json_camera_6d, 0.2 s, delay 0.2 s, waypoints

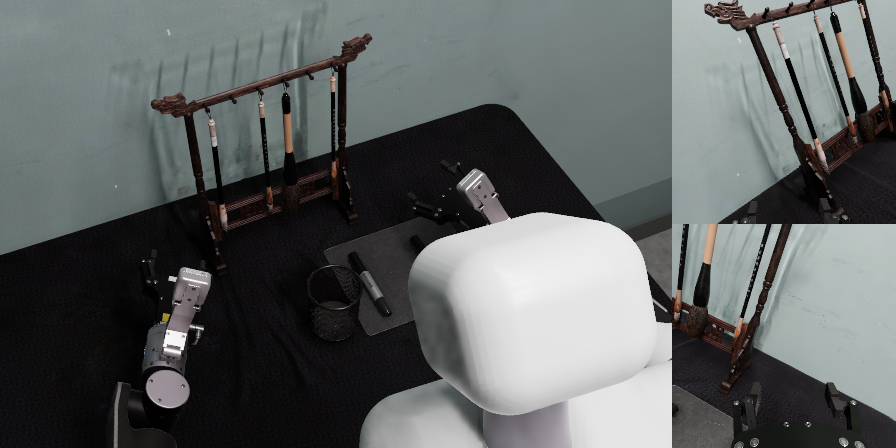R 158 -67 1421, -64 -55 54, 70 -70 11, 68. L -247 63 1334, -4 -71 70, 93 24 29, 68. Camera 1179, -1 -64 -76
{"right": {"position": [0.158, -0.067, 1.421], "rotation": [-0.319, -0.449, -0.835, 0.702, -0.704, 0.110], "gripper": 0.068}, "left": {"position": [-0.247, 0.063, 1.334], "rotation": [0.369, -0.665, -0.650, 0.929, 0.236, 0.286], "gripper": 0.068}}

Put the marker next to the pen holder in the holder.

{"right": {"position": [0.146, -0.054, 1.419], "rotation": [-0.363, -0.556, -0.748, 0.719, -0.678, 0.155], "gripper": 0.040}, "left": {"position": [-0.247, 0.063, 1.334], "rotation": [0.369, -0.665, -0.650, 0.929, 0.236, 0.286], "gripper": 0.068}}
